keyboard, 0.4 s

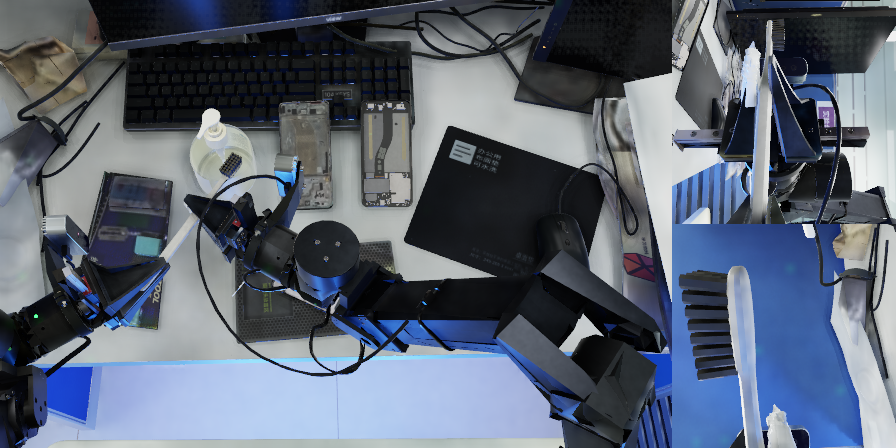R -149 682 313, -85 4 53, 3 100 -2, 7. L -185 680 239, 85 1 52, 0 -100 2, 7. Camera 866, 1 92 39, 100 -1 0

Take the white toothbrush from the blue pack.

R> a1 r2 z29 L> x7
